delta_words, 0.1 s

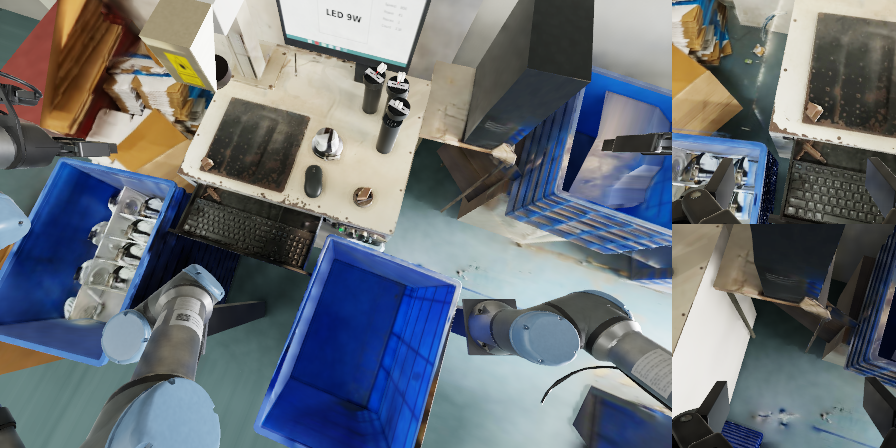R 544 447 263, 1 88 48, 100 -1 -2, 87. L -523 521 306, 5 87 50, 99 0 -11, 88. Camera 868, 0 97 24, 100 0 0

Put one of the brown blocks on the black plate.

L right 4 down 15 away 6 cw 1
